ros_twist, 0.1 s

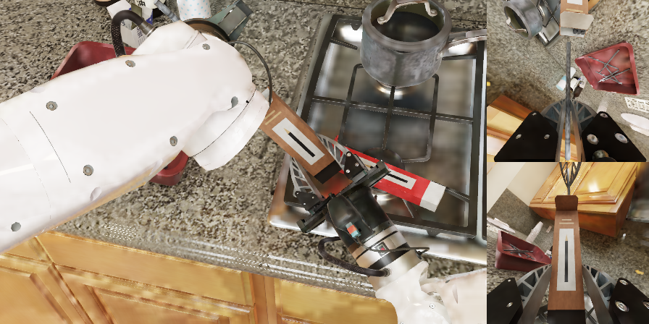R 533 -31 145, 78 56 26, 37 -76 53, 46. L 550 106 341, 82 16 -55, -48 71 -51, 6. Camera -13 -19 839, 60 9 -79, 6 -100 -7

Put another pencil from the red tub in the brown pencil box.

right_twist: {linear: {x: 0.000, y: 0.000, z: 0.000}, angular: {x: 0.00, y: 0.00, z: 0.00}}
right_gripper: {position: 0.031}
left_twist: {linear: {x: -0.009, y: -0.036, z: 0.007}, angular: {x: 0.03, y: -0.02, z: -0.07}}
left_gripper: {position: 0.000}
